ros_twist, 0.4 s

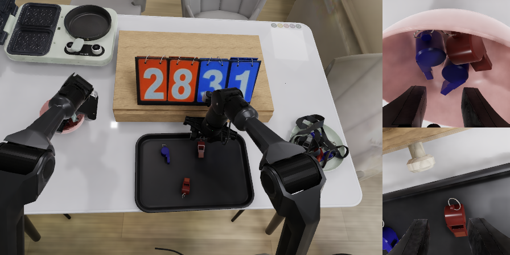R 387 -144 59, 4 14 -99, -25 -96 -15, 33. L 482 283 57, 18 47 -86, -98 12 -15, 28. Camera -9 -8 869, 47 -11 -88, -6 -99 10

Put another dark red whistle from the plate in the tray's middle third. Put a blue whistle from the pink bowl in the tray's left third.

right_twist: {linear: {x: -0.025, y: -0.212, z: 0.069}, angular: {x: -0.15, y: -0.14, z: -0.19}}
right_gripper: {position: 0.044}
left_twist: {linear: {x: 0.002, y: 0.000, z: 0.001}, angular: {x: -0.01, y: -0.01, z: 0.01}}
left_gripper: {position: 0.029}
